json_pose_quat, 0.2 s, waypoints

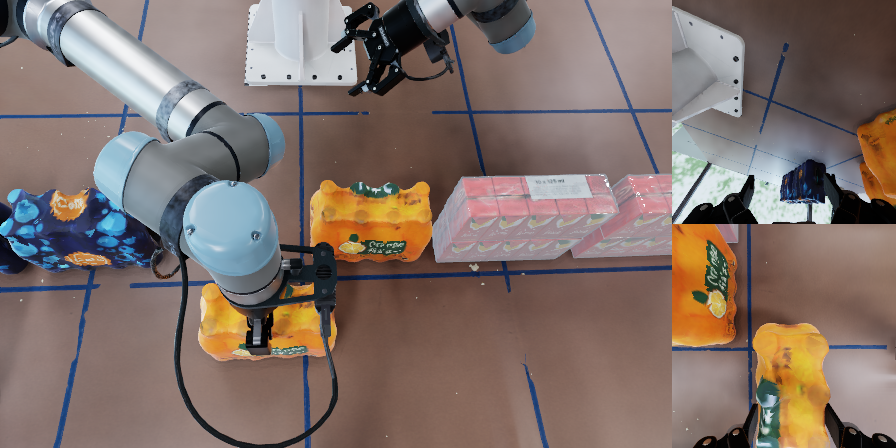R 692 -69 148, 0 0 -100, 100 -1 0, 79. L 275 71 200, 7 -74 -67, 93 29 -23, 88. Camera 852 -4 791, -42 7 -90, 6 100 5
{"right": {"position": [0.692, -0.069, 0.148], "rotation": [0.000, -0.712, -0.702, 0.002], "gripper": 0.079}, "left": {"position": [0.275, 0.071, 0.200], "rotation": [0.256, 0.502, 0.763, -0.317], "gripper": 0.088}}

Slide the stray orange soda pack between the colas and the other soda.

{"right": {"position": [0.691, -0.094, 0.152], "rotation": [-0.001, -0.713, -0.701, 0.000], "gripper": 0.066}, "left": {"position": [0.275, 0.070, 0.200]}}
